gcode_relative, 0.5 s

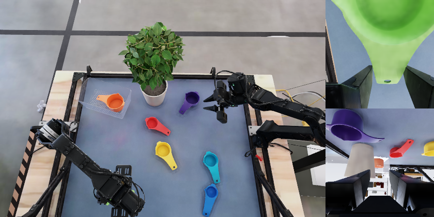R 133 -195 142, 9 79 -60, -100 7 -5, 31. L -246 136 109, -1 -6 -100, 100 1 -1, 34. Camera -314 1 1035, 43 0 -90, 2 -100 1

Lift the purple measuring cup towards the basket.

T1 G91 G1 X99.4 Y21.6 Z-48.4 A-20.3 B4.9 C13.4 S30.4
T2 G91 G1 X122.7 Y52.0 Z27.7 A3.8 B-2.4 C44.5 S0.0
